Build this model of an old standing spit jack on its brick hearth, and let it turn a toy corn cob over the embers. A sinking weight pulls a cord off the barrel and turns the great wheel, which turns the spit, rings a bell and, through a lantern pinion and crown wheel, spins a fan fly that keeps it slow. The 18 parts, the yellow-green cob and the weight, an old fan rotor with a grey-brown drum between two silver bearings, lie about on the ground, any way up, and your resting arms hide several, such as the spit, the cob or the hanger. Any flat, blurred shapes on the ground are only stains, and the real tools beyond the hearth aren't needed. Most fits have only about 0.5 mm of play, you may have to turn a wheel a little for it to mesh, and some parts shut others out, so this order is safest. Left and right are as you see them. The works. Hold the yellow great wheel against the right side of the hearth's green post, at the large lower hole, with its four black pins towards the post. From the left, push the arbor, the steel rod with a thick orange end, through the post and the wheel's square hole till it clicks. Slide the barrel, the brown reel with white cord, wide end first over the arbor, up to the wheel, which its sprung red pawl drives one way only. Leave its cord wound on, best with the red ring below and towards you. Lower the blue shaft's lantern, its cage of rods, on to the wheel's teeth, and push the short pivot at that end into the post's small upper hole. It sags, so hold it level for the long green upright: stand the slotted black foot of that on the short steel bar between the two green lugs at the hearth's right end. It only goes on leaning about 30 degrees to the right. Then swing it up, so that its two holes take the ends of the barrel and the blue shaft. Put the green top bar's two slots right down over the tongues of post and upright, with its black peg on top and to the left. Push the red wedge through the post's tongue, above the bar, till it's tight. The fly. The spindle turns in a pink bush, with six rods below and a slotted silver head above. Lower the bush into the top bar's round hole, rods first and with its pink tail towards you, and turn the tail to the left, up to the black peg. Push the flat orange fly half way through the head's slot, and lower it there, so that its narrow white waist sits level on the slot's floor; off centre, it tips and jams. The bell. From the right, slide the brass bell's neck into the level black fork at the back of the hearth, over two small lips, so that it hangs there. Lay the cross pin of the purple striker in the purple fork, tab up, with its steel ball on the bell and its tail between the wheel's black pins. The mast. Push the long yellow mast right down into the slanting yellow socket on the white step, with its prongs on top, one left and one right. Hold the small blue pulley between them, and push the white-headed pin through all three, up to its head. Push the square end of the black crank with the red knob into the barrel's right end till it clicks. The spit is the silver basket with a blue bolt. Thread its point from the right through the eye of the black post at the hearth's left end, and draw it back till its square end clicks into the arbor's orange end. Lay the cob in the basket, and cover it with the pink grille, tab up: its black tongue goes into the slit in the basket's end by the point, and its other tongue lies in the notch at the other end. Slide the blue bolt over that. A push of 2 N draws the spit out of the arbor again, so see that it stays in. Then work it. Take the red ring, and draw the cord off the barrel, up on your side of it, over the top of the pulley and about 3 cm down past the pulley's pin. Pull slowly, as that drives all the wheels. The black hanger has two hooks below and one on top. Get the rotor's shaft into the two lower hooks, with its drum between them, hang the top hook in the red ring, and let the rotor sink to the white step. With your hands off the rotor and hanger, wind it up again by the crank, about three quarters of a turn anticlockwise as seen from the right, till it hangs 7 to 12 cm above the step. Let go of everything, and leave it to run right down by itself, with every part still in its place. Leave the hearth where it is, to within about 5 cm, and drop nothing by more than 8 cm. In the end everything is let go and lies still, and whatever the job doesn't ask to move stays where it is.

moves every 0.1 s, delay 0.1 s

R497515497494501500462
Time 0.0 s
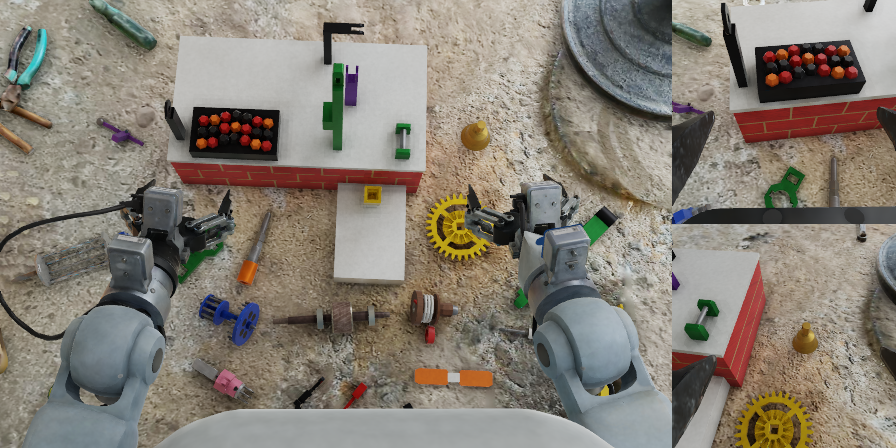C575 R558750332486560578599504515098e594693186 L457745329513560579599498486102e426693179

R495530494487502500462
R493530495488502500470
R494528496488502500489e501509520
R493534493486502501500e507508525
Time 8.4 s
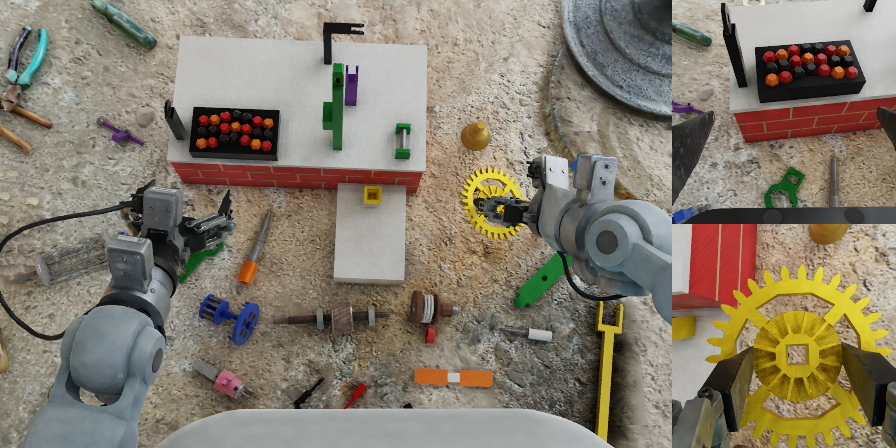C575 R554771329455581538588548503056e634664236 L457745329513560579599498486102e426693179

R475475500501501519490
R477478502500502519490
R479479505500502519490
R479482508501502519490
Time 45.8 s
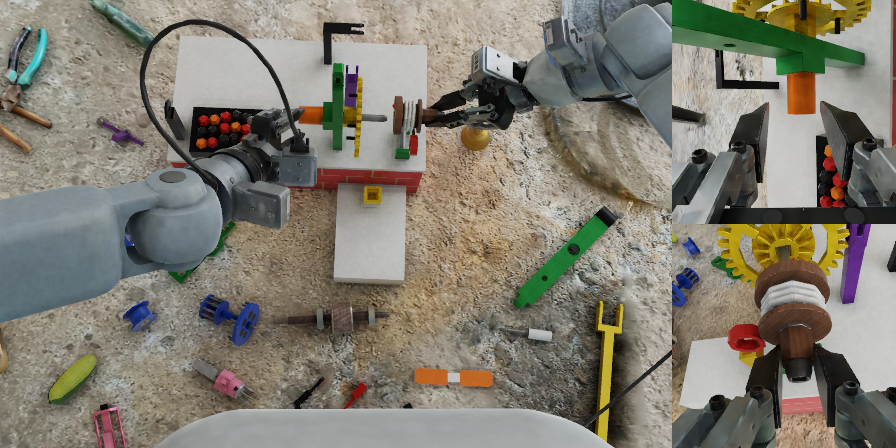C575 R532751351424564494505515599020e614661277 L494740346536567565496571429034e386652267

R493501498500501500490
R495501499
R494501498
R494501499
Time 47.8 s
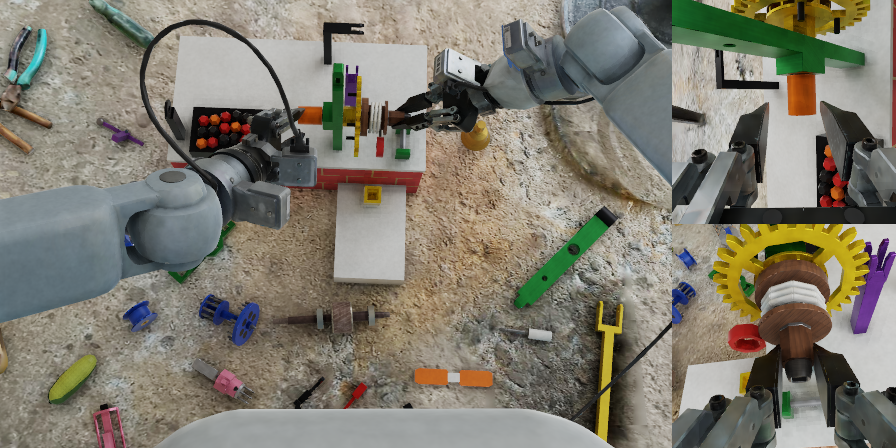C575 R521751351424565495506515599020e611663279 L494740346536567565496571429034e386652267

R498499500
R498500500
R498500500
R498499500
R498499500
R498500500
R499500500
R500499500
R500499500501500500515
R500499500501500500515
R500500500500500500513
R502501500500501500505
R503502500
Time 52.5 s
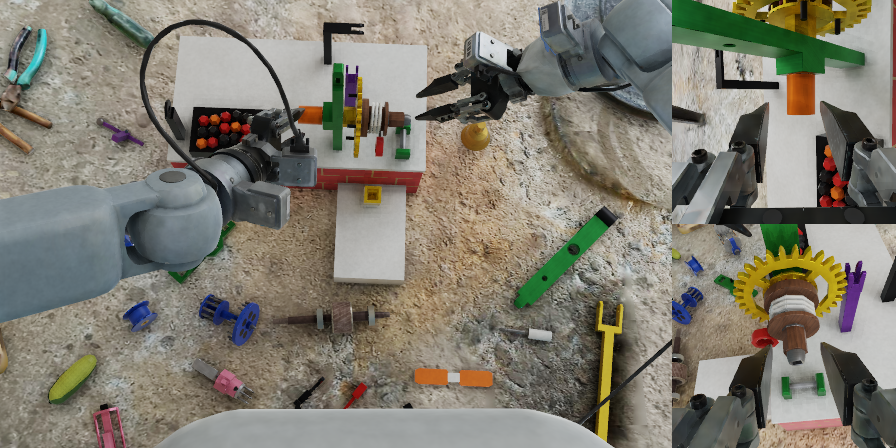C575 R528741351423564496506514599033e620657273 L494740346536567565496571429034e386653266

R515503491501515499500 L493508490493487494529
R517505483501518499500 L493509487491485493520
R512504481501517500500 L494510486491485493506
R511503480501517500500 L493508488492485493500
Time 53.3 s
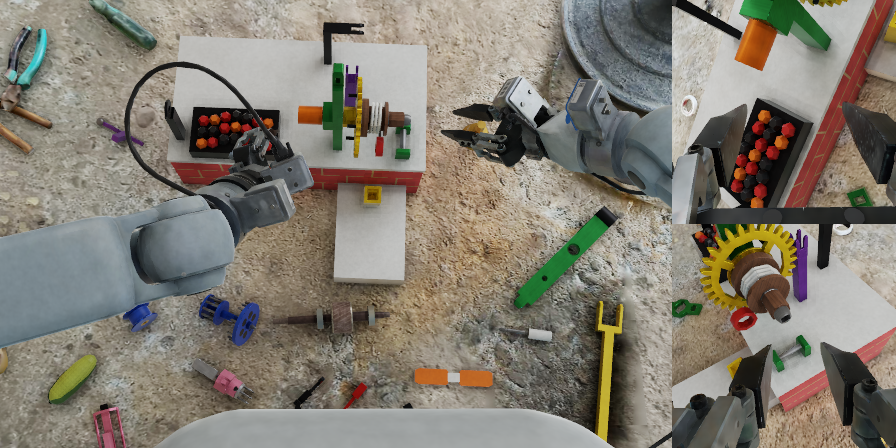C575 R539742346433563538555508583033e636652249 L488747337523576560542548423063e386660261

R513504482501518499500 L494509487492485493500
R512504481501517499500 L494509487492485493500
R511503482501517500500 L494509487491485493500e500503497
R512504483501518500500e504500479 L494509487491485493500e500499501
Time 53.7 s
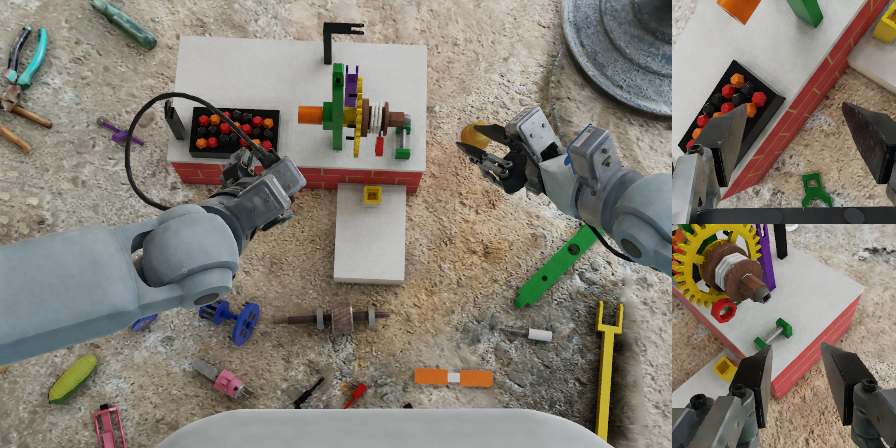C575 R546742342446563557576506565033e640650240 L485752331518582554563533429063e387662258

R512504483501518500500e502503481 L493507490492485493500
R512504482501517501500 L493508488492485493500
R513503483501517500500 L492509488492485493500
R513504484501518500500 L493510487492485493500e498496501
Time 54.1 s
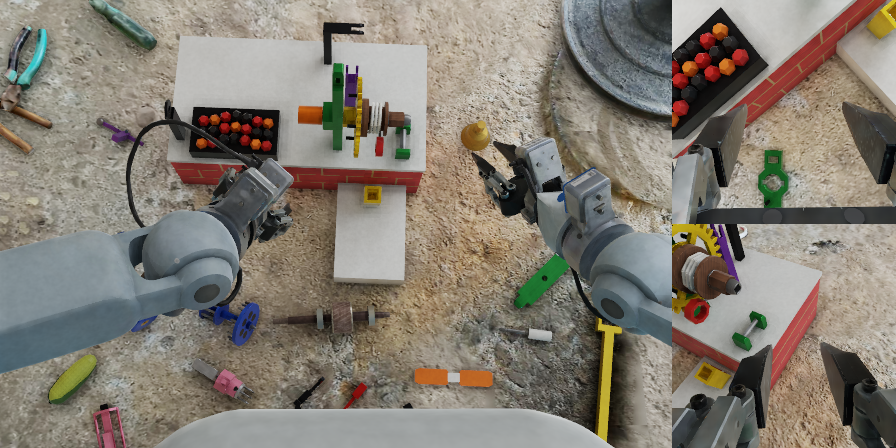C575 R552743338464561571590504543033e640652234 L482755327516586548579518442063e386663257

R511504484501518500500 L492509488492484493500e498493504
R511505483501518500500 L491509489492485494500
R511505483501518500500 L491509490491485494500
R505505487500510500500 L491510489491485494500
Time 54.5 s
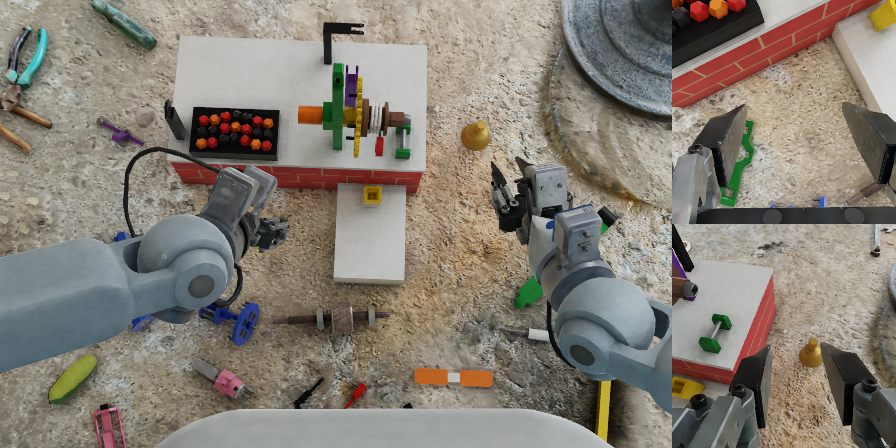C575 R558743334485559580599503516033e639656232 L479759321515590540591502460063e385663256

R499504493 L490510490492484494500
R501502498 L490510488492484494500
R502502499 L490510488491484494500e495499493
R502502499 L490511489491484493500e495498493
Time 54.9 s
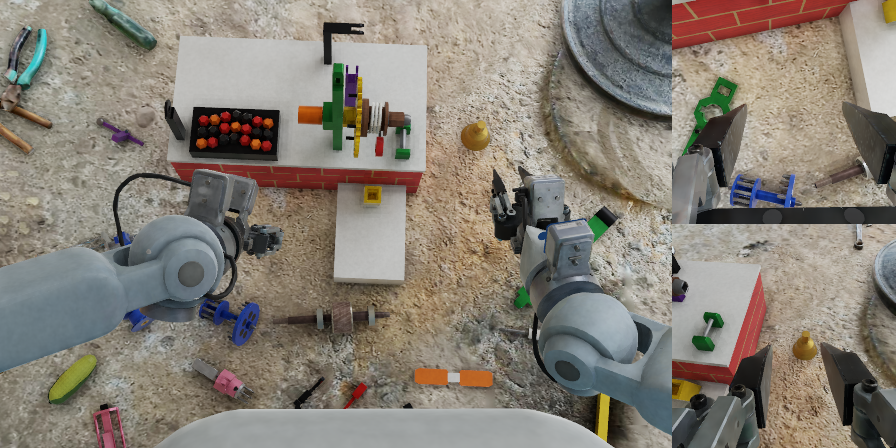C575 R558743332486559580599504514033e638658232 L476763316517594531598488485063e384663252

R501502499 L489511490492485494500
R501502499 L489511489492485494500
R502502499 L491510488491484493500
R502502499 L490511489491484493500
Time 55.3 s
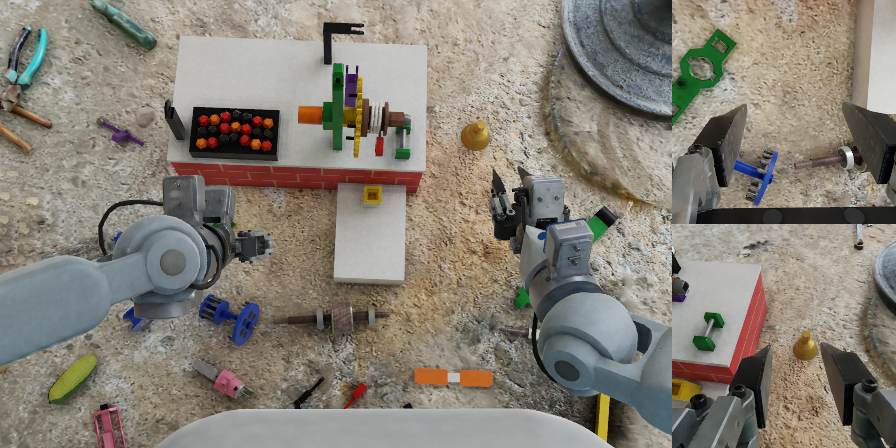C575 R558743332486559580599504514033e638658232 L473766312520595524597478506063e382663249

R502502499 L490511489492484494500
R502502498 L489511489491484494500
R502502499 L490511488491484494500
R502502499 L489511490492484494500
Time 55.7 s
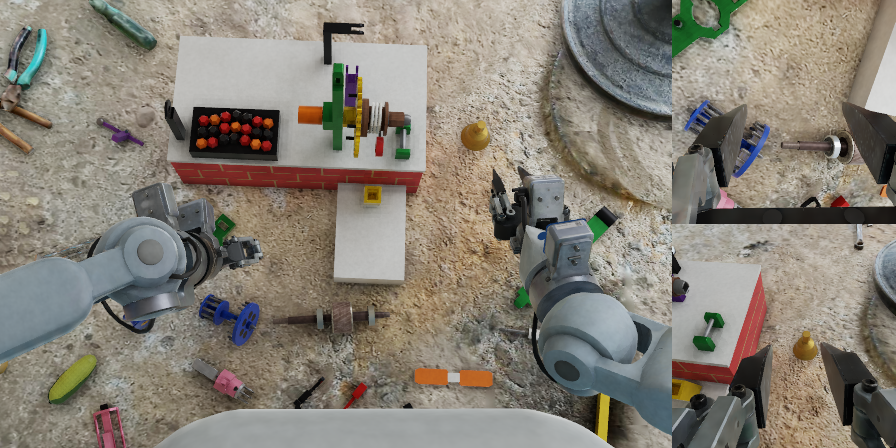C575 R558743332486559580599504514033e638658232 L469770307525595517591471530063e380662245

R502502498 L490511488491485493500
R502502498 L489511488491484494500
R502502499 L488511489492484494500e496502485
R502502499 L490511488491484494500e497502484
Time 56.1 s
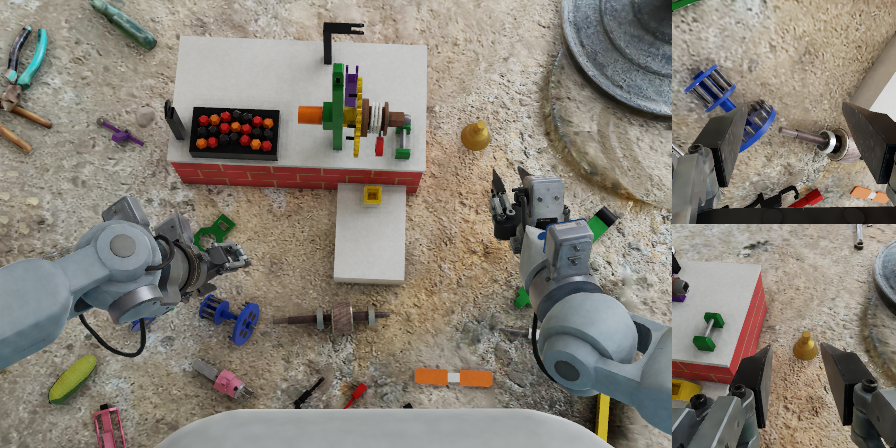C575 R558743332486559580599504514033e638658232 L466774302532594512578467553063e379661240

R502502498 L489512488491484494500
R502502498 L490511489491484494500
R502502499 L488512487491484494500
R502502499 L491508494495491497500
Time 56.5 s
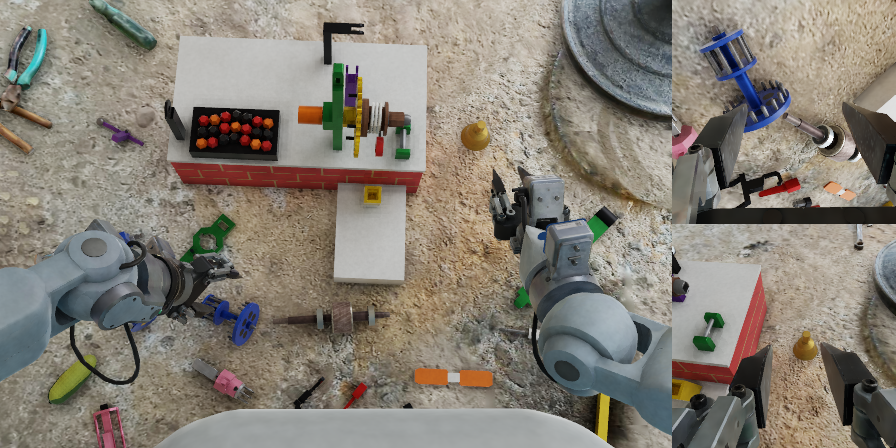C575 R558743332486559580599504514033e638658232 L462779296540592507560468574063e377661235

R502502499 L491508494496492498500
R502502499 L495506494495490496500
R502502498 L492508492494490496500e500504486
R502502499 L494505496497494498500e501506487
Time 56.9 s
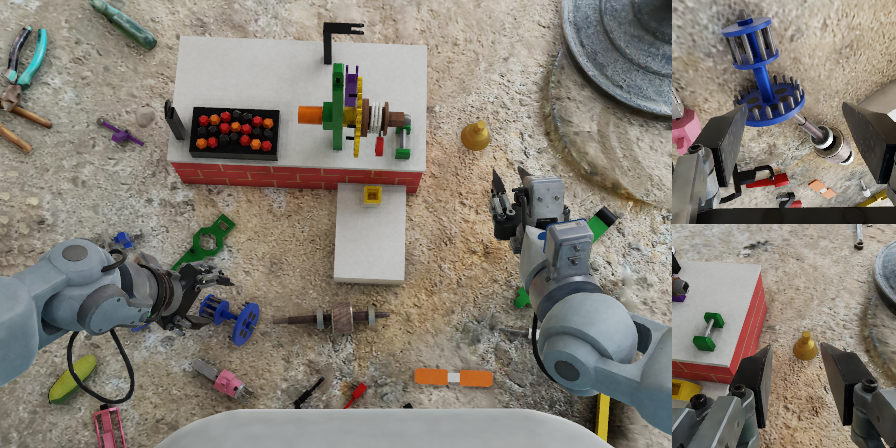C575 R558743332486559580599503515033e638658232 L460781294543590507549470582063e377661232

R502502499 L496504496497495499500
R502501499 L497504495496495498500
R502501499 L495506495496494497500
L494506495496493497500e501506487
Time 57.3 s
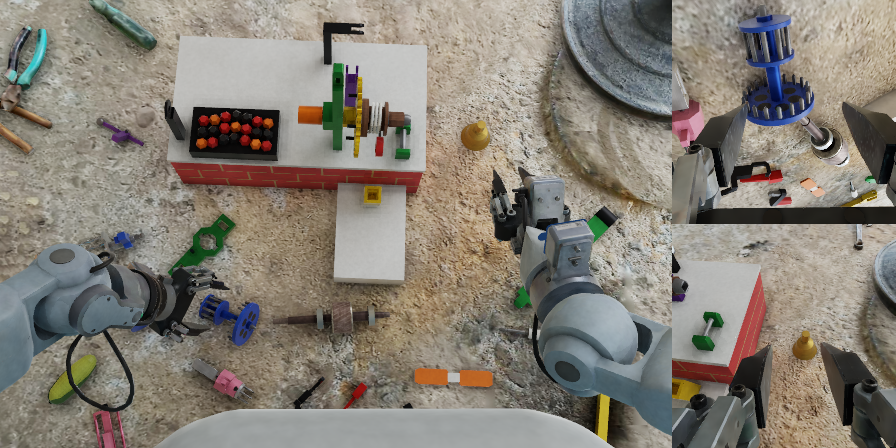C575 R558743332486559580599503515033e638658232 L459782292546588506542472586063e377662228

L494506495497493498500e502508484
L498503497498496499500
L499502499
hold
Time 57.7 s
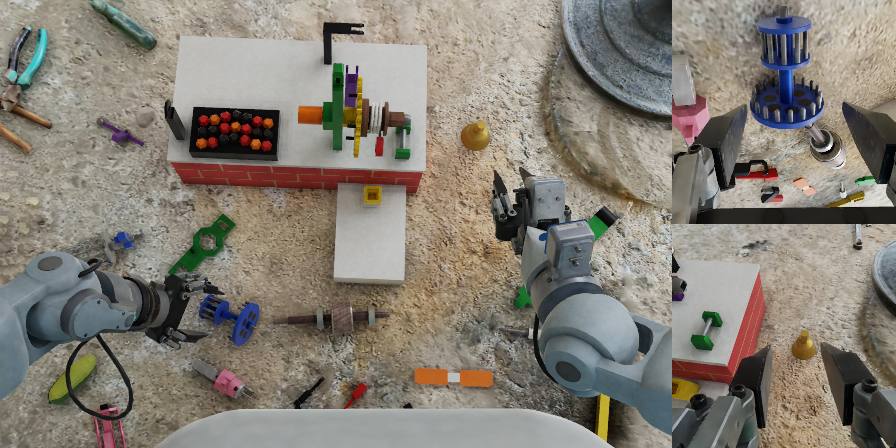C575 R558744332486559580599503515033e638658232 L458784290547588506537474589063e378664225

hold
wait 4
L503512500501499501464
L506522499501498502464
L507523495500498502474
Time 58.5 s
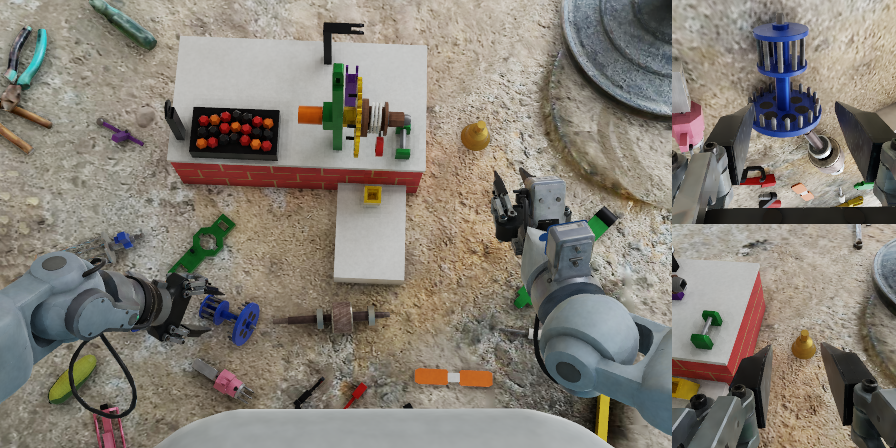C575 R558744332486559580599503515033e638658232 L460789291546589507536474590032e380668224

L505519496500499501492e513521489
L504516499e513520487
L504513498
L501509499
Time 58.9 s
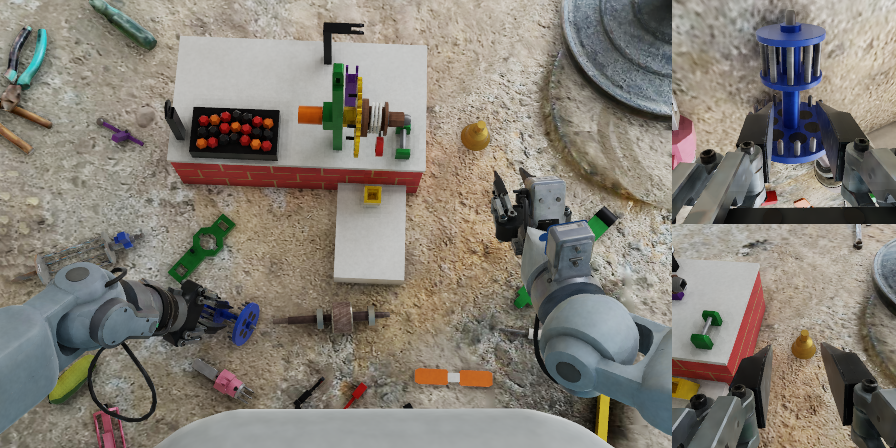C575 R558744332486559580599503515033e638658232 L461794291545589508536474590028e384674223

L502507499
L503507499e508510493
L503507500e509512491
L503508499
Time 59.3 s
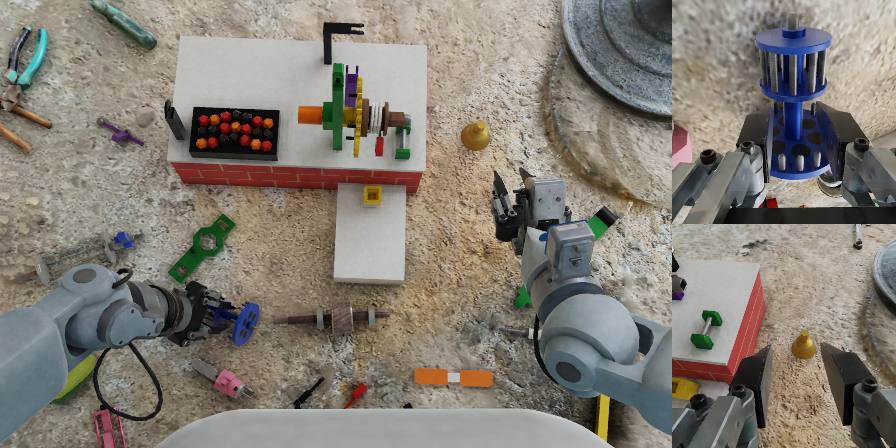C575 R558744332486559580599503515033e638658232 L463796291546589508536474590028e386677222

L502508499
L502506499
L500503499
Le502503496
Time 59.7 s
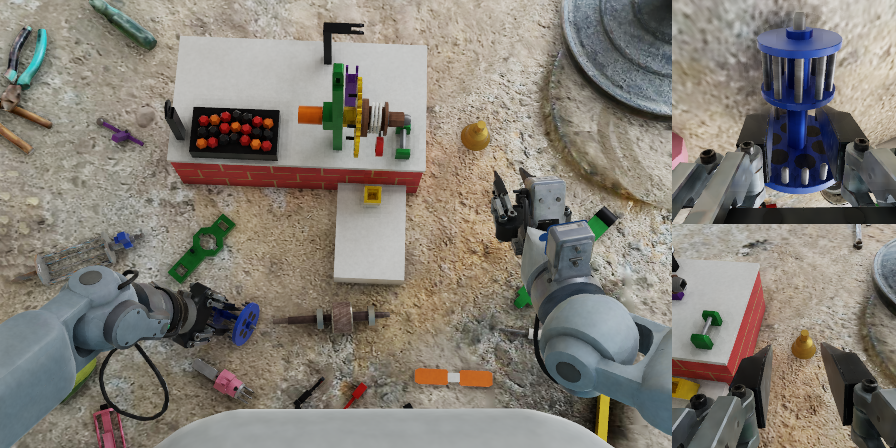C575 R558744332486559580599503515033e638658232 L463799291545589508535474590028e388679220

L500500500500500501471e502502496
L500500499500500500471
L501500499500500500482
L501500499500500500488
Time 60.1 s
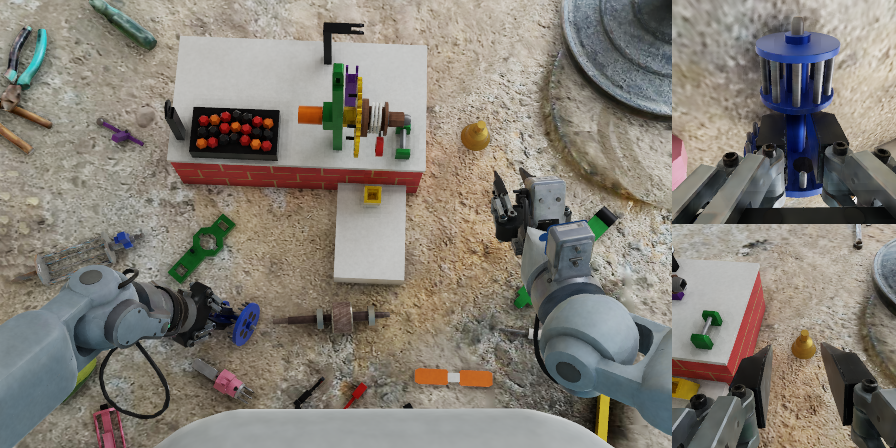C575 R558744332486559580599503515033e638658232 L463799291545589508536474590013e388679220

L500500499500500500488
L500500499500500500488
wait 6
L503478502501500500490
L505455504502499500490
L516446515506498499490
L526449521509496499490e499499487
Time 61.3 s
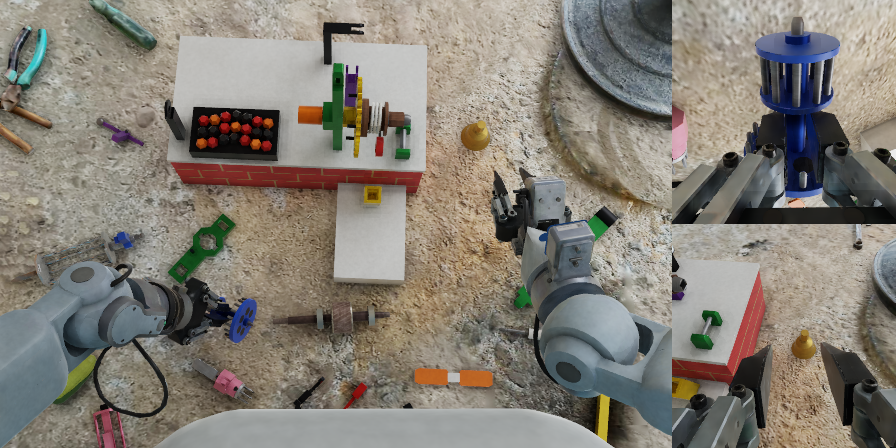C575 R558744332486559580599503515033e638658232 L465784295543589514533470590013e386676218

L531453523510496498490e506508486
L533454525511495498490
L531457528512494499490
L534457527512495498490
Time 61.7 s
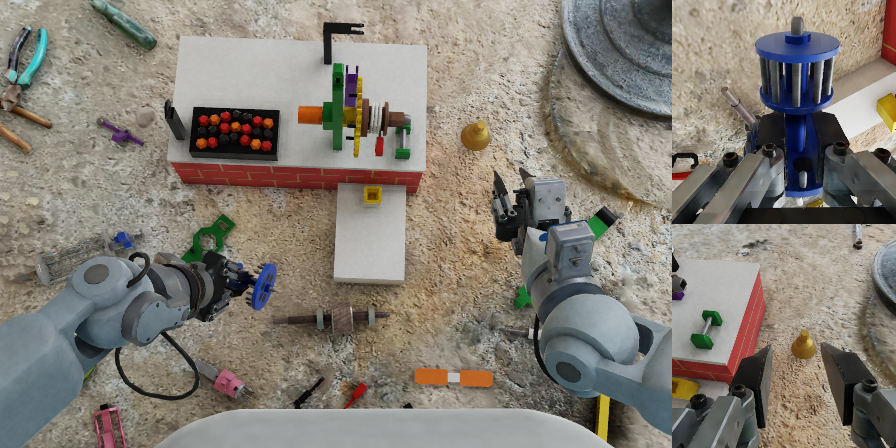C575 R558744332486559580599503515033e638658232 L474769304542586528526459587013e388678215

L535458528512495498490
L535458530512494498490
L537460530512494498490
L536462530513494499490e530528506
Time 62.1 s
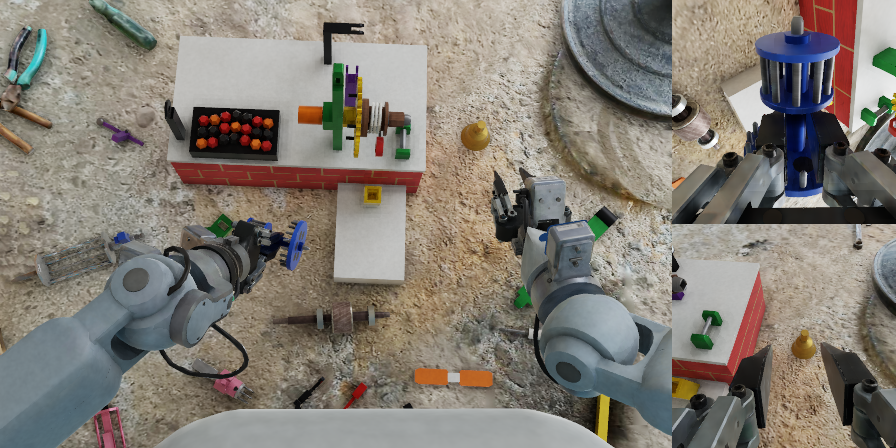C575 R558744332486559580599503515033e638658232 L487751318538579549518442580013e397687218

L538464531513494499490e537531505
L539467531513494498490
L533473528512495498490
L528479524510495499490e539523500
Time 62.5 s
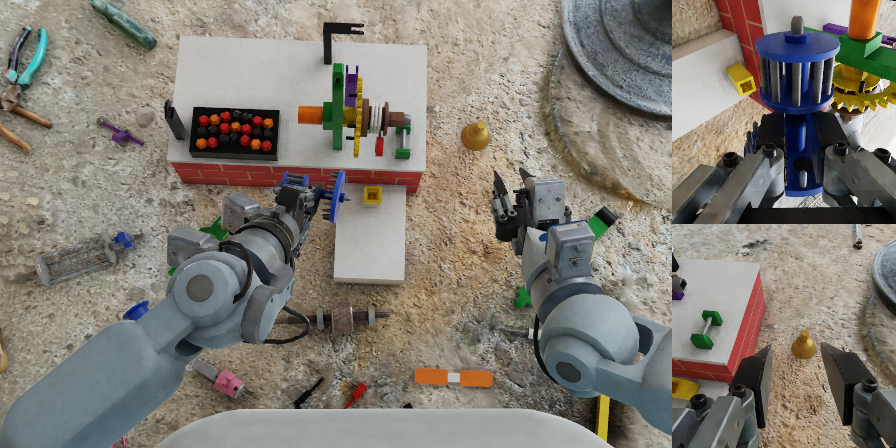C575 R558744332486559580599503515033e638658232 L499739329534569564511430570013e408696220

L525483523509495500490e544523495
L517492512504497499490
L515494513505497499490
L519490520508495500490e538514494
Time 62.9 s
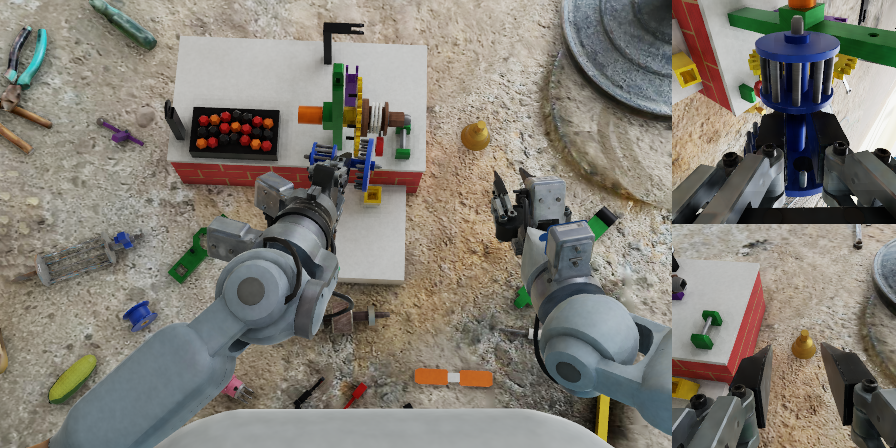C575 R558744332486559580599503515033e638658232 L507733338529561574507422562013e424703220

L527486523509495500490e548516494
L517495512504497499490
L513497515504498500490
L514494520506497500490
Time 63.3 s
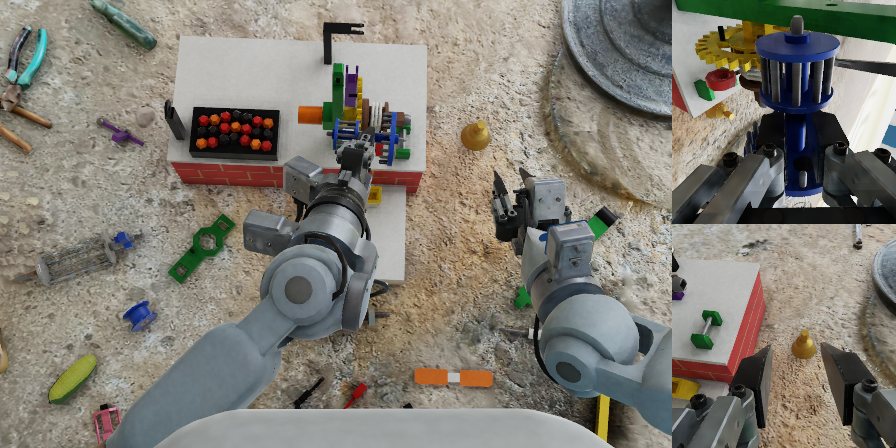C575 R558744332486559580599503515033e638658232 L513730343526555579504417556013e435707220

L517492521507497500490e529506503
L513495517505497500490e526504500
L507499509
L502500509
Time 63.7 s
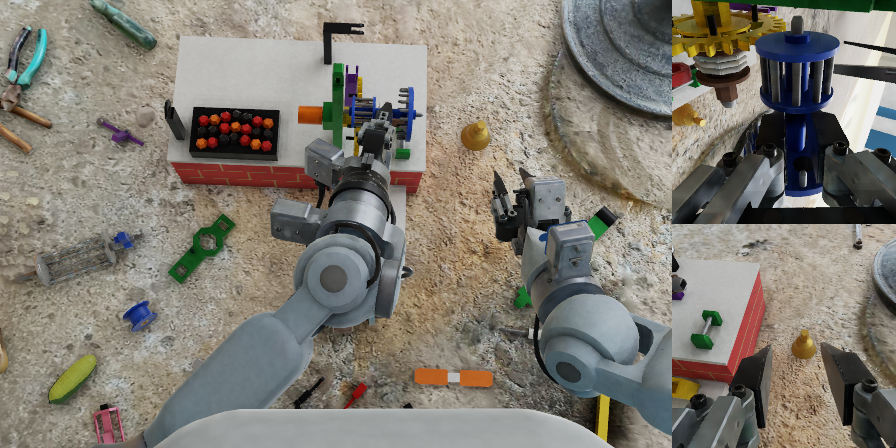C575 R558744332486559580599503515033e638658232 L518727349523550584502414551013e442708221

L500499512
L501498513
L501498511
L501498510
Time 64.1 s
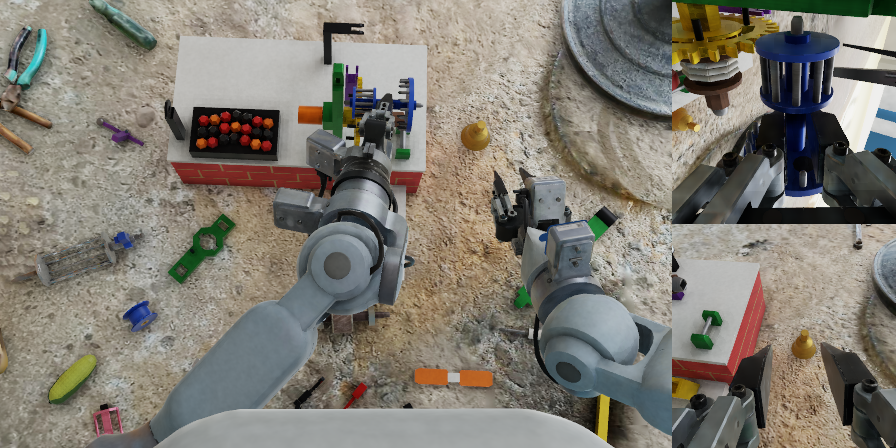C575 R558744332486559580599503515033e638658232 L518727354523549584502414550013e444708224

L501499509
L501499509
L502499509
L501499506
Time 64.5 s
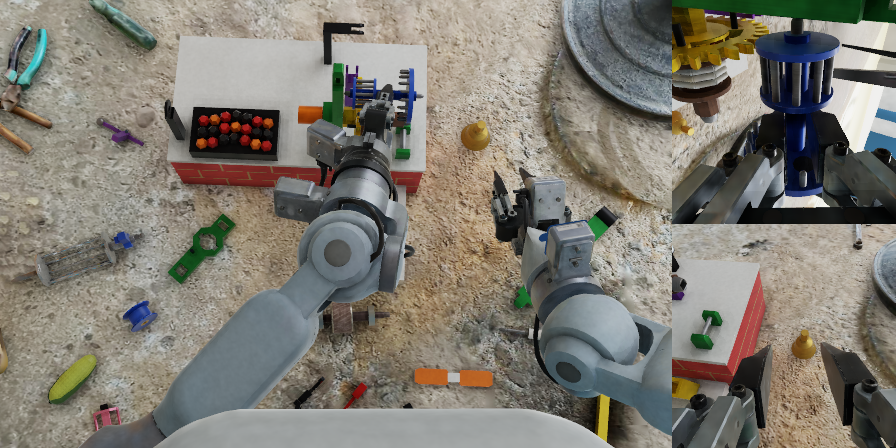C575 R558744332486559580599503515033e638658232 L518727356523550584502414550013e444708226

L501499503
hold
L501499501
L501498501
hold
L499502501
L498505500
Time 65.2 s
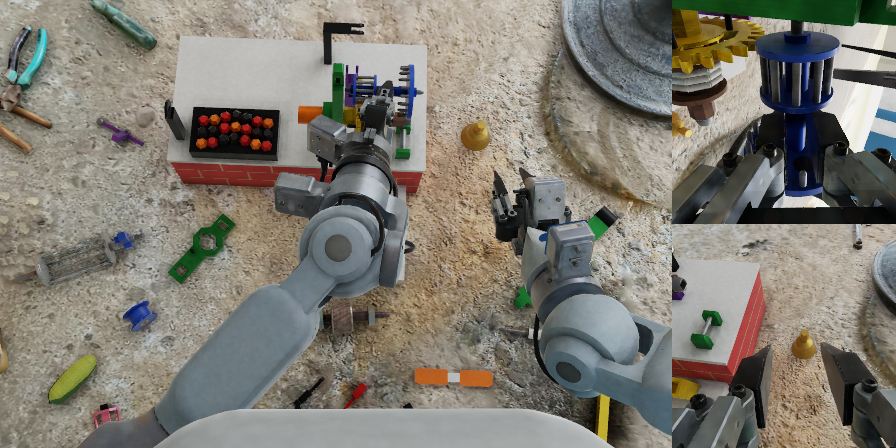C575 R558744332486559580599503515033e638658232 L518727357523549584502413550013e445708226

L497506500
L498508499
L498508500
L498507499e493499502
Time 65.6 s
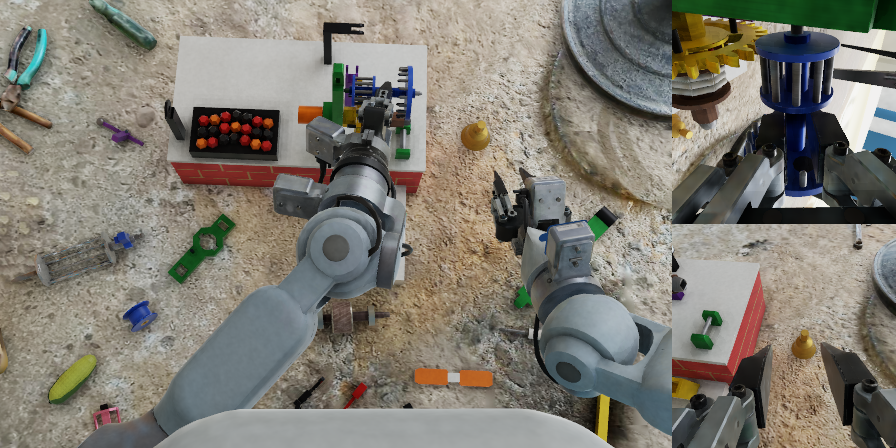C575 R558744332486559580599503515033e638658232 L518730357523549584502414550013e444708226

L498506499e493499503
L498506501
L495505502
L492504501
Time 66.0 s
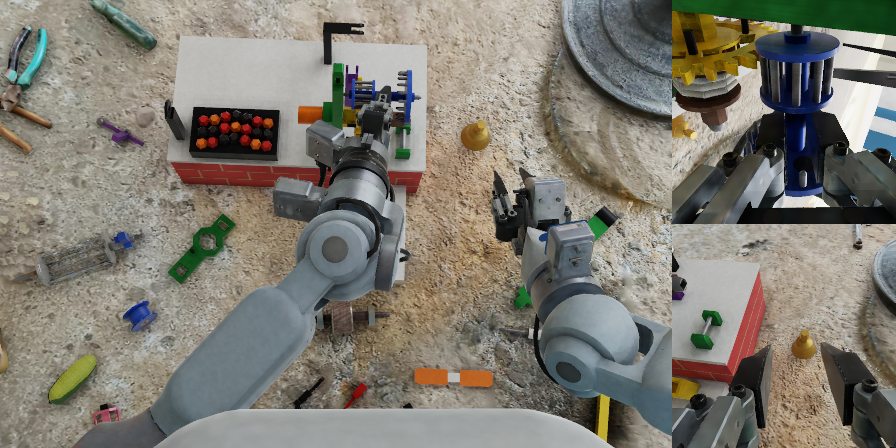C575 R558744332486559580599503515033e638658232 L517731357523549584502414550013e442708226

L490502501
L489500502
L492500502
L494500502
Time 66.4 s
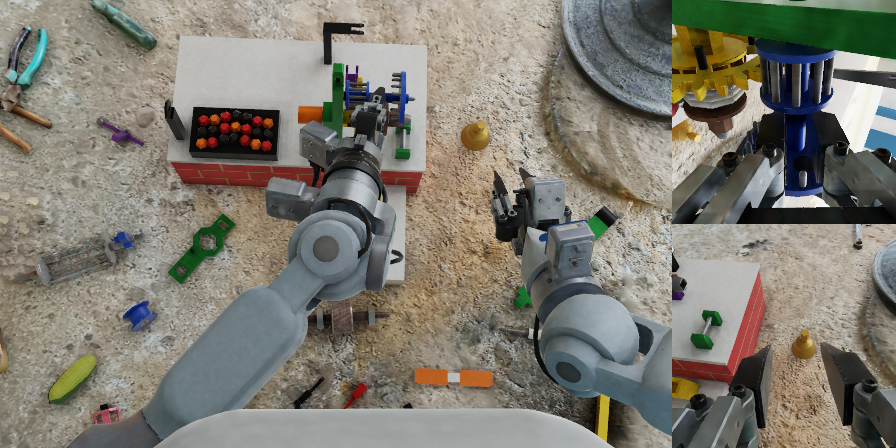C575 R558744332486559580599503515033e639657231 L516732357524549584502414550013e441708226

L494500502
L494500502
L494500502
L494500502
L494500502
L494500502
R501504498503492498531 L494500502
R503508496506485495531 L494500502
R509514493505484493522 L494500502
